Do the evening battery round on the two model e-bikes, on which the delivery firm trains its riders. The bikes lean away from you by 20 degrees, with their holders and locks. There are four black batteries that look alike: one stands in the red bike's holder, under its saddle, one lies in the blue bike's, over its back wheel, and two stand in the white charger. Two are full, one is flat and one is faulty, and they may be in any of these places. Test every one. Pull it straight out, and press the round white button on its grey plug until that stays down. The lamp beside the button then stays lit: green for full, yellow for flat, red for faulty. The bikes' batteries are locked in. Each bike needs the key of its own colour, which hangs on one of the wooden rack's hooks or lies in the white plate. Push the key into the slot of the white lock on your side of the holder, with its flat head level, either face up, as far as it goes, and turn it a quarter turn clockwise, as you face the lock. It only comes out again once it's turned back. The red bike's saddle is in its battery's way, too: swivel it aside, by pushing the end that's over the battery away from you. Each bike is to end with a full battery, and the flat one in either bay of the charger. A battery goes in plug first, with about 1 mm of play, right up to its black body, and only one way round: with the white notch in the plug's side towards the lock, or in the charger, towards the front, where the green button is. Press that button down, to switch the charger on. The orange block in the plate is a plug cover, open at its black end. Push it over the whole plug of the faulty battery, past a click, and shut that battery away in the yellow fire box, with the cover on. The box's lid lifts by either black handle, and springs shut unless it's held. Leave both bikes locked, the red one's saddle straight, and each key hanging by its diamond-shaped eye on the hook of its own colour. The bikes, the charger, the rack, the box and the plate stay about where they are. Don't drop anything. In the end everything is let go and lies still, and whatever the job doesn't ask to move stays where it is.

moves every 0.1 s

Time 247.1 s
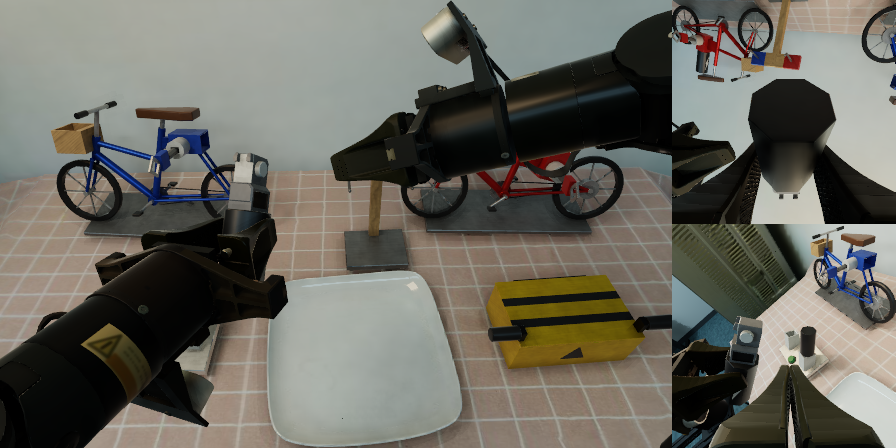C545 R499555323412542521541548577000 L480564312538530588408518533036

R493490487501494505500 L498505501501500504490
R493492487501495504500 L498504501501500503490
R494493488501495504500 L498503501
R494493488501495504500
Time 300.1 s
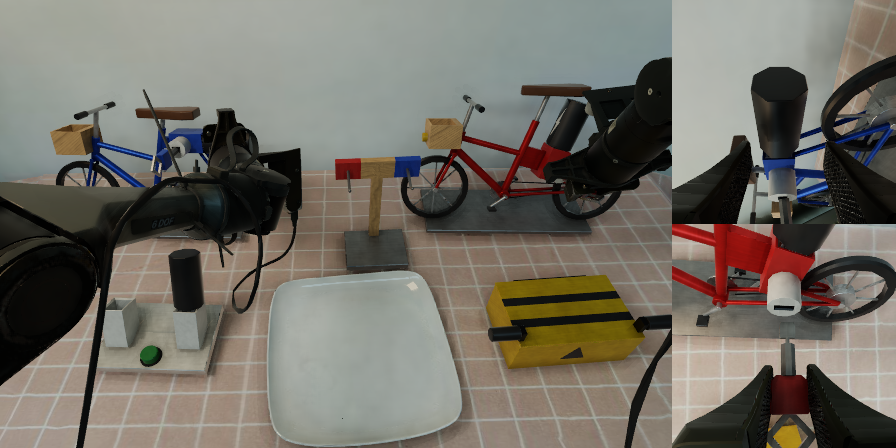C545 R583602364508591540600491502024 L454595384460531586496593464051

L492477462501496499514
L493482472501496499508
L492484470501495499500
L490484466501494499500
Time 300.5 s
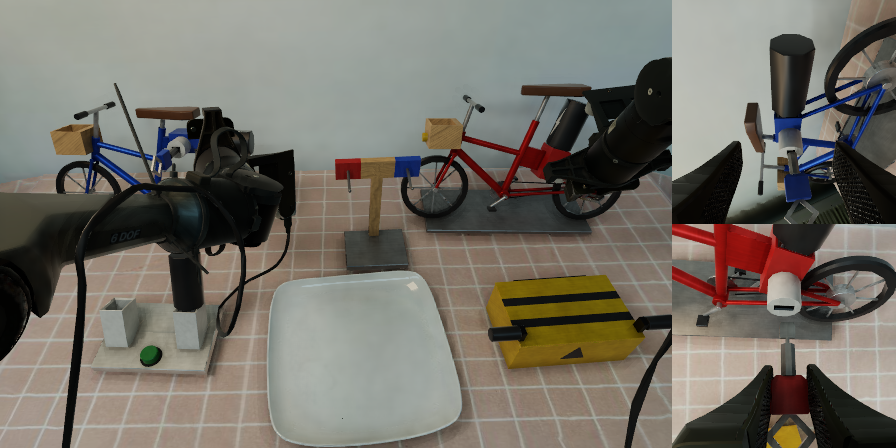C545 R583602364508591540600491502024 L452588373458530586496594465064

L492488473500495499500
L490486472500493498500
L487486468500492498500
L483485463499489499500
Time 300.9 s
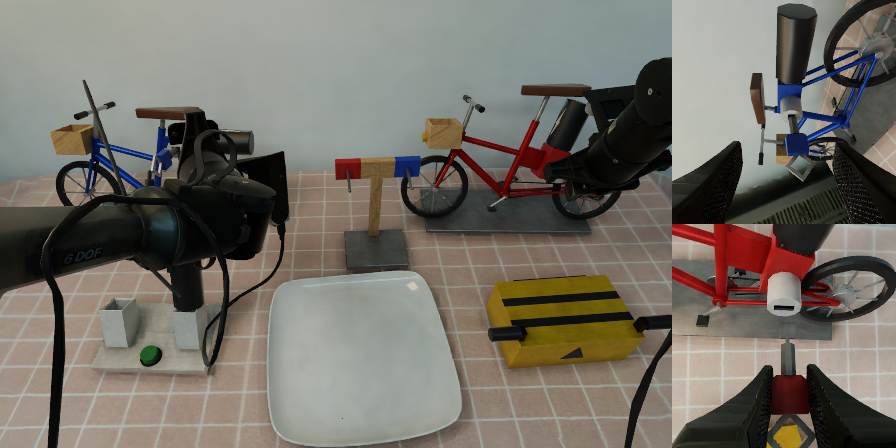C545 R583602364508591540600491502024 L450584364454531583500594465064

L481487465499488499500
L484491474498489500500
L486499489499491501500
L489505501499493502500
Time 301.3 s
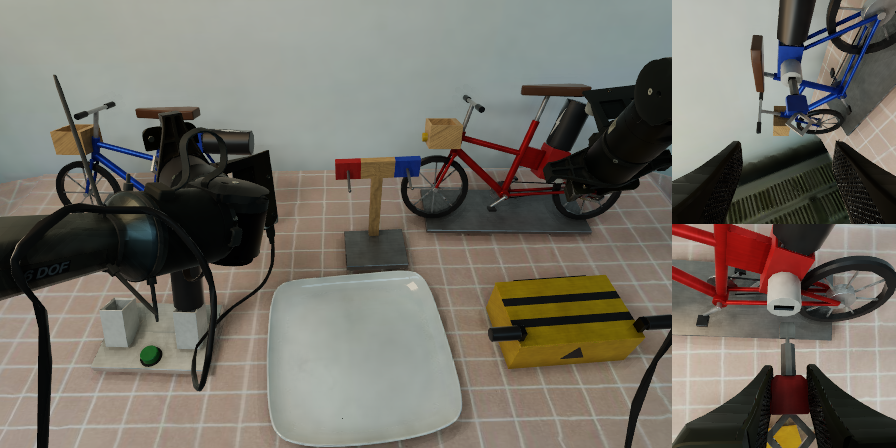C545 R583602364508591540600491502024 L445581357446531578503594465064

L491507507500494502500
L493506506500495501500
L493504506501495501500
L494503507501496501500
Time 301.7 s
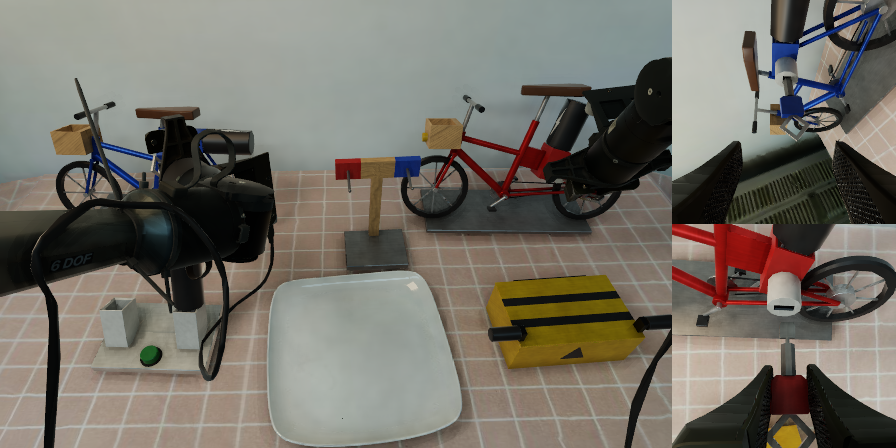C545 R583602364508591540600491502024 L444583359444531577503593464064

L494503508501496502500
L495503508501496502500
L495503508502496502500
L494502507502496501500
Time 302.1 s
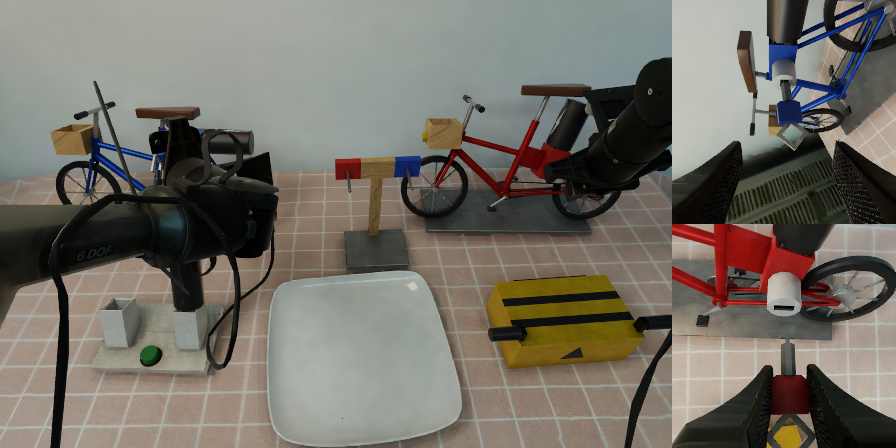C545 R583602364508591540600491502024 L443585362441530575503594465064

L495501505501497501500
L496499503
L497498501
L497498501
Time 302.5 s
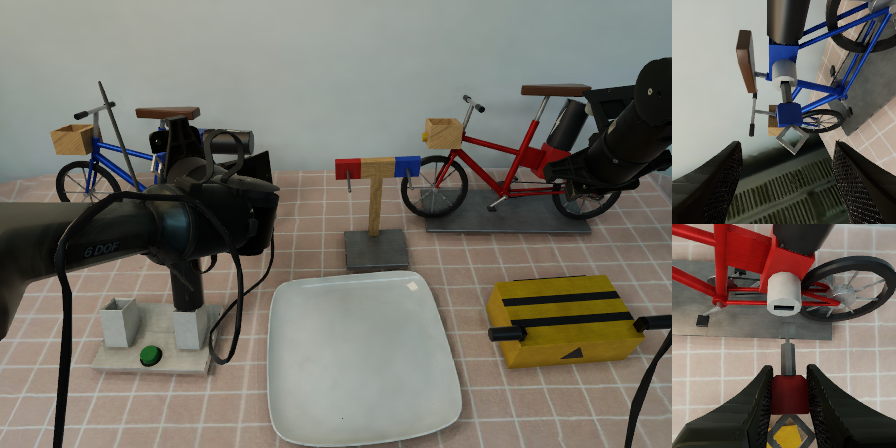C545 R583602364508591540600491502024 L443586362441530575503594465064

L497499501
L497499501
L497499500
L498499500
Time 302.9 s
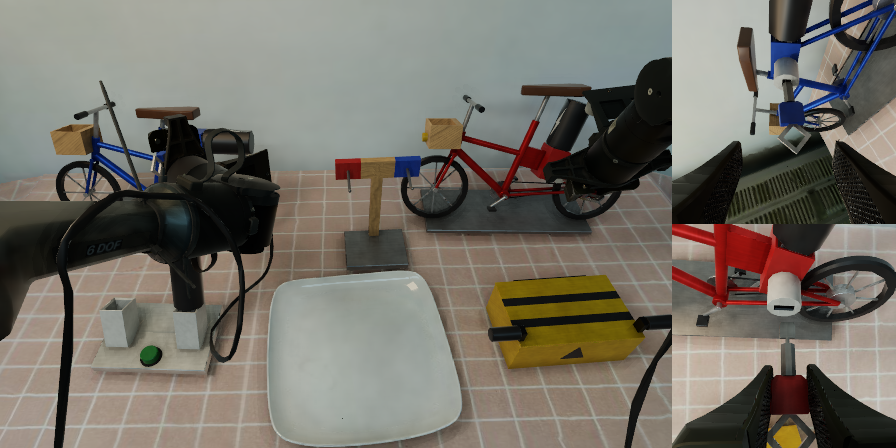C545 R583602364508591540600491502024 L442585363440529574503594466064

hold
hold
hold
hold
L497504506
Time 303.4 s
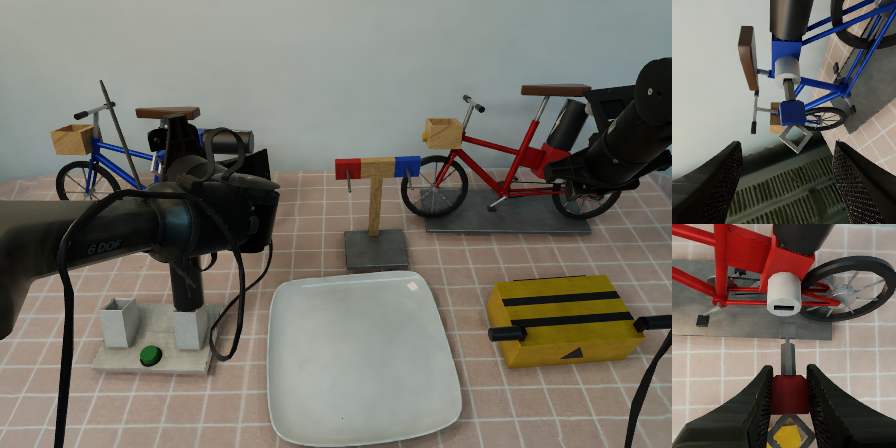C545 R583602364508591540600491502024 L442585363439529574503594466064

L495506512
L493508517
L495509520
L496509521
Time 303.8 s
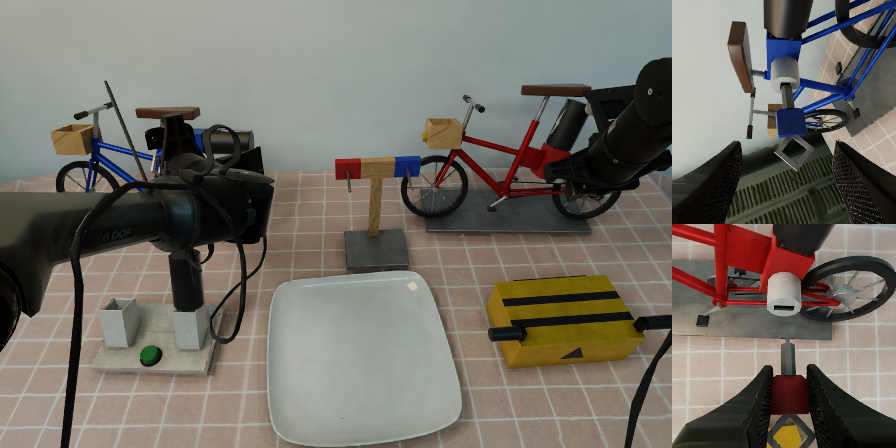C545 R583602364508591540600491502024 L439588367438529573503594465064

L497508519501502500500
L499506515
L500505513
L500504512
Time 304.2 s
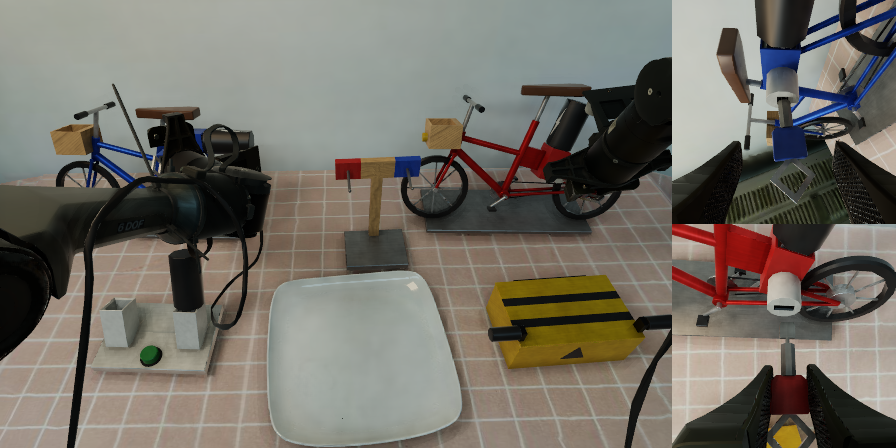C545 R583602364508591540600491502024 L437590372437528573501594465064

L500503511501502498500
L501502509501502498500
L502502509501502498481
L502503509501502499481
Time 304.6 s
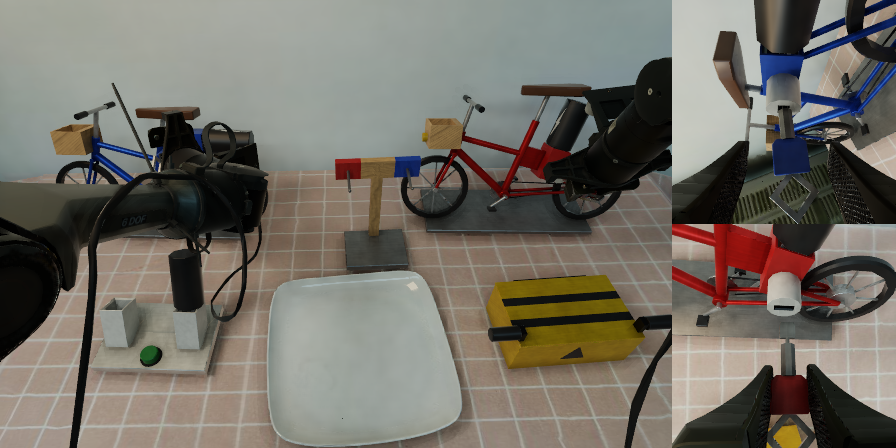C545 R583602364508591540600491502024 L436591374437528573502594466052

L502503509501502499489
L502502506
L503501504
L503500503
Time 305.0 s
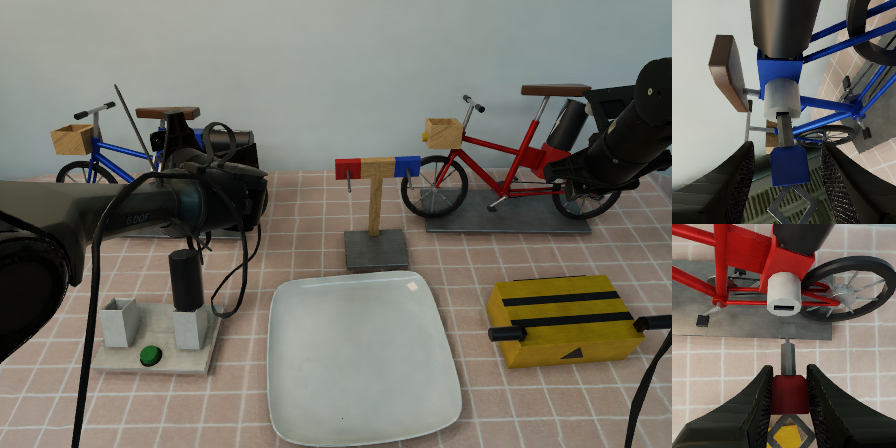C545 R583602364508591540600491502024 L436591375437528573501594465047

L503500503
L504500503501502498460
L503500502501501498460
L502500501500501499467
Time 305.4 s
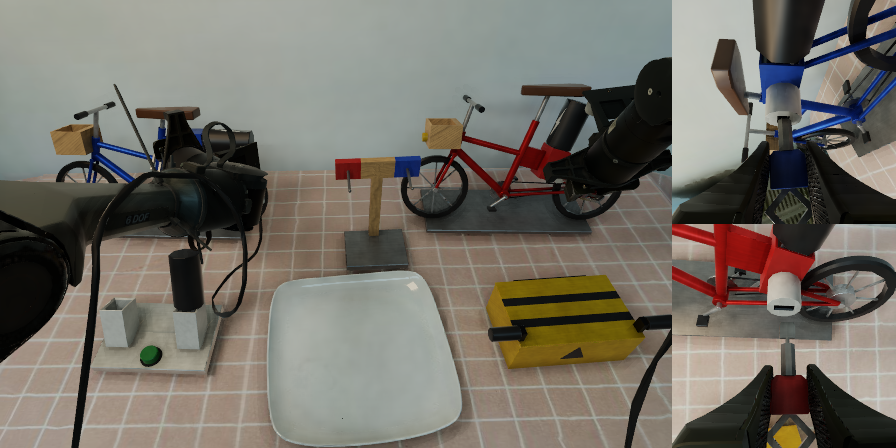C545 R583602364508591540600491502024 L436592376438528574502594466025

L501500501500501500476
L501500501500501500476
L501500500500501500476
hold
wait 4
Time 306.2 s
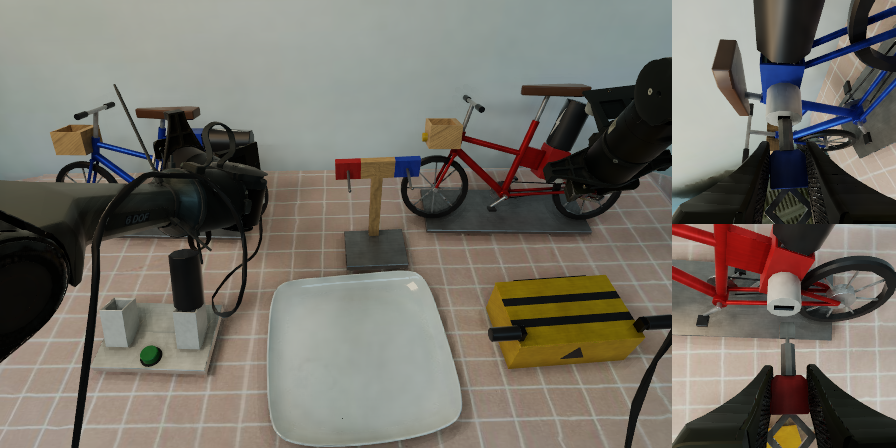C545 R583602364508591540600491502024 L437591376439528574502594466024

hold
hold
hold
L501500500499497492490
L501501500498494485490
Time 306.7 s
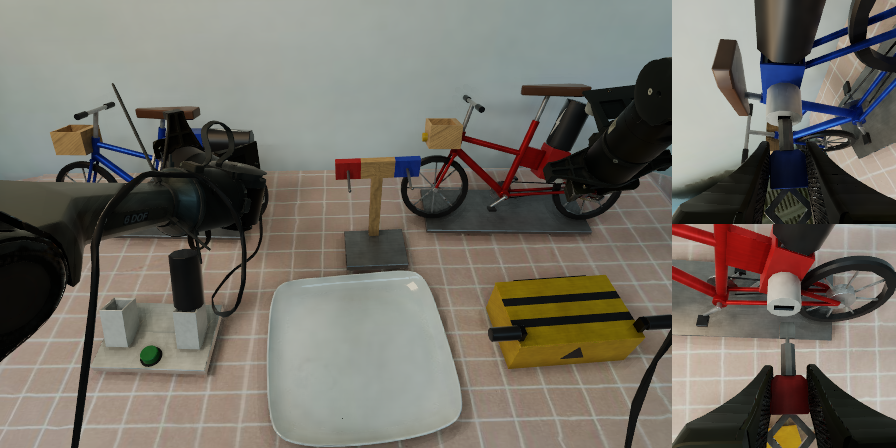C545 R583602364508591540600491502024 L437591376439530573505594466024

L501500500497492480490
L501500499497491478490
L501501499497492478490
L501501499497492477490
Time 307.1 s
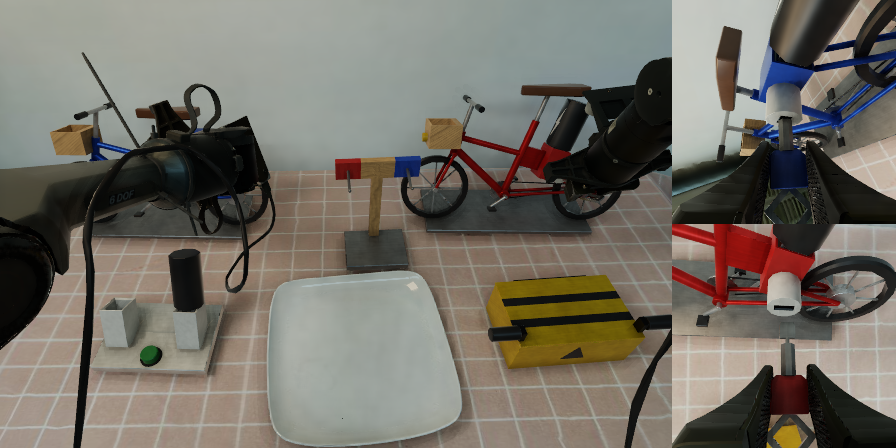C545 R583602364508591540600491502024 L437592376441545567529589465024

L501501499496492477490
L501500499496492477490
L501501499496492477490
L501501499496492477490
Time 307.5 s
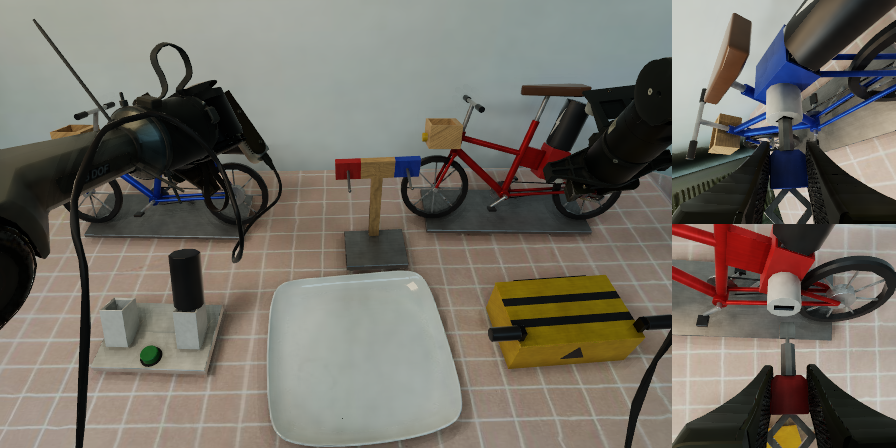C545 R583602364508591540600491502024 L437592376448561560553578466024

L501501499497492477490
L501501499498492477490
L501501499498492477490
L501502499498492476490
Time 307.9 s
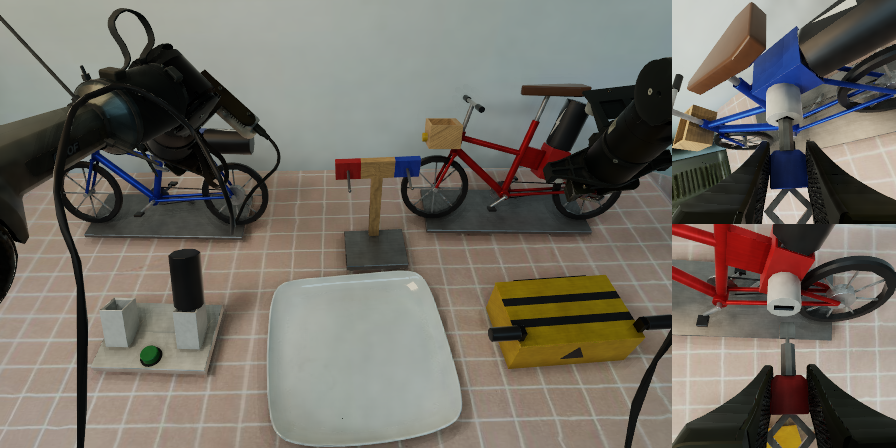C545 R583602364508591540600491502024 L438592376460574555573562471024

L502502498498491476490
L502502498498491477490
L502502498498492477490
L502502498498492477490
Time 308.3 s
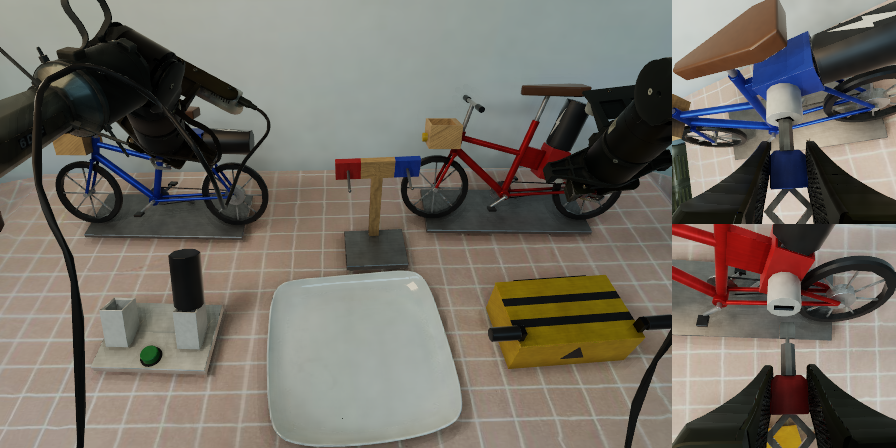C545 R583602364508591540600491502024 L438592376474582551588542478024

L503501499498492476490
L503501499498492476490
L503501498498492477490
L503501498498493477490
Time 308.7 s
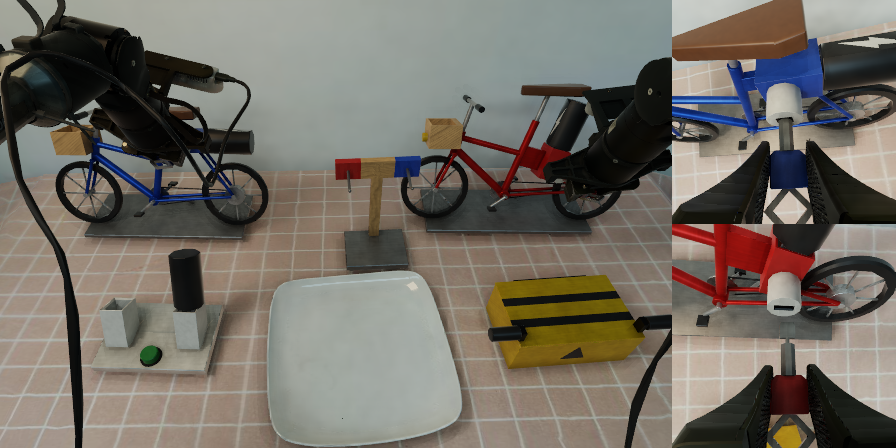C545 R583602364508591540600491502024 L438592376490587549598518487024

L503501498498493477490
L503501499498493476490
L503501499498495483490
L503501499498498491490
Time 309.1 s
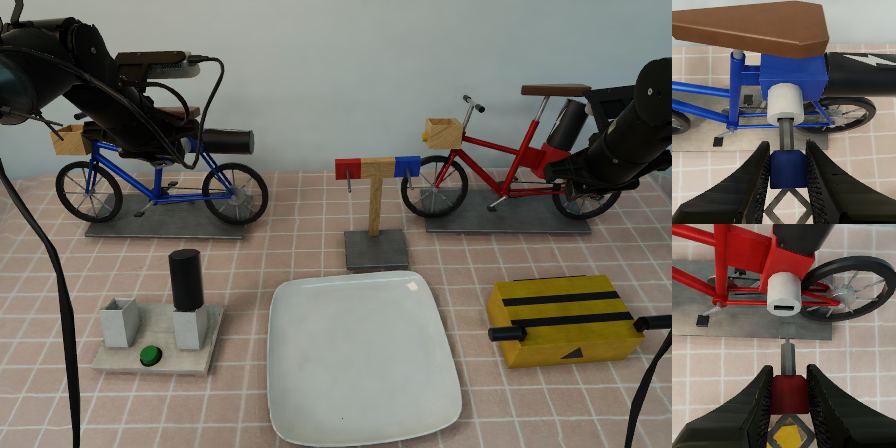C545 R583602364508591540600491502024 L439592376505588548600497495024

L503501498499500496490
L503501498
L503502498
L503501499
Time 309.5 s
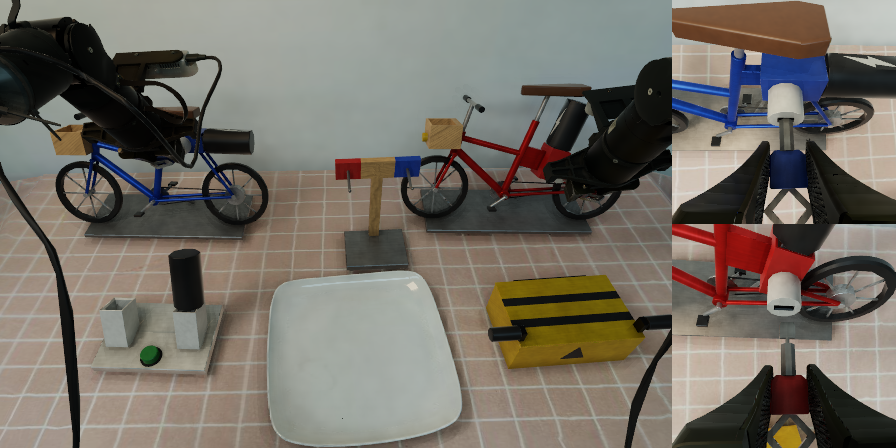C545 R583602364508591540600491502024 L439592376506588548600496496024

L503501499
L502501499
L502501499
L502501499
